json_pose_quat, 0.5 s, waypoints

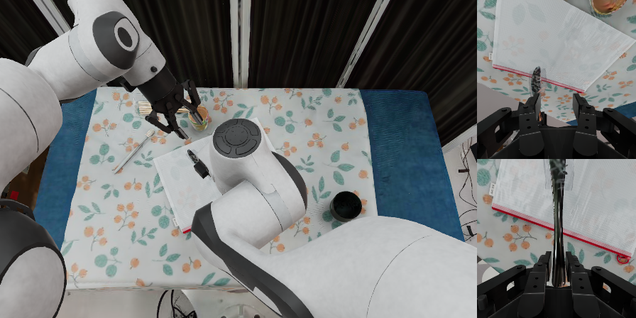R 392 35 147, -1 -1 -100, 71 -71 0, 18. L 552 154 211, -35 -45 -82, 77 -64 3, 42. Camera 200 31 873, 38 1 -93, 2 -100 0
{"right": {"position": [0.392, 0.035, 0.147], "rotation": [0.001, 0.924, 0.382, -0.007], "gripper": 0.018}, "left": {"position": [0.552, 0.154, 0.211], "rotation": [0.139, 0.865, 0.402, -0.265], "gripper": 0.042}}

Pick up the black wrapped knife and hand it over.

{"right": {"position": [0.427, -0.010, 0.163], "rotation": [0.002, 0.872, 0.490, -0.006], "gripper": 0.000}, "left": {"position": [0.483, 0.075, 0.195], "rotation": [0.173, 0.821, 0.460, -0.290]}}
